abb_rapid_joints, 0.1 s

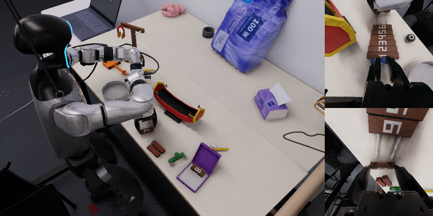R joints -87 -24 86 4 63 86 24, 243 -75 20, -7 -19 -98, 98 -19 -4, 53. L joints -57 42 -53 41 -20 -15 -84, 296 89 32, -22 -65 -73, -95 31 0, 14. Camera -8 -657 851, 32 58 -75, 88 -48 0
T_ROB_R: MoveAbsJ [-87.4,-24.5,86.3,4.4,63.2,86.1,24.2], vmax, fine, tool0;
T_ROB_R: g_MoveTo 53.1;
T_ROB_L: MoveAbsJ [-56.9,42.3,-53.0,41.5,-19.8,-14.6,-83.7], vmax, fine, tool0;
T_ROB_L: g_MoveTo 13.7;

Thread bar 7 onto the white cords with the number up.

T_ROB_R: MoveAbsJ [-92.1,-12.7,99.3,19.8,58.8,86.7,35.6], vmax, fine, tool0;
T_ROB_R: g_MoveTo 42.1;
T_ROB_L: g_MoveTo 0.0;
